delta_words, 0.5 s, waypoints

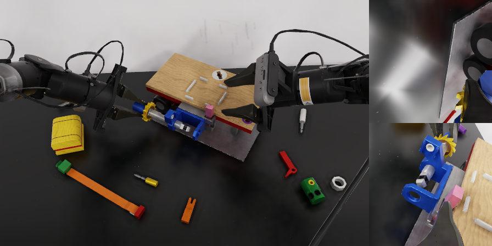R 74 434 408, -84 45 30, 14 -35 92, 55. L -118 503 448, 73 65 22, 38 -65 65, 21. Camera 567, -2 78 62, 100 3 0

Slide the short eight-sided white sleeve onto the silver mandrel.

R right 0 tipaway 0 open 1 L right 13 up 2 near 9 tipaway 1 close 21
